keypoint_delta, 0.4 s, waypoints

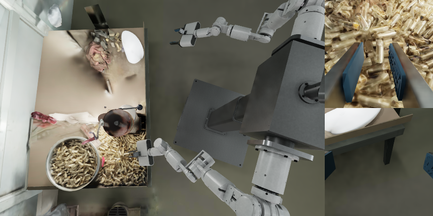R 81 1288 703, -73 65 24, 33 2 95, 94. L -218 1382 -103, -78 61 -12, -15 1 99, 26. Base. Camera 1466, 0 99 15, 100 0 0

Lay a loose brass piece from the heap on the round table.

R500506500500500500500500500 L502508500 B500500500
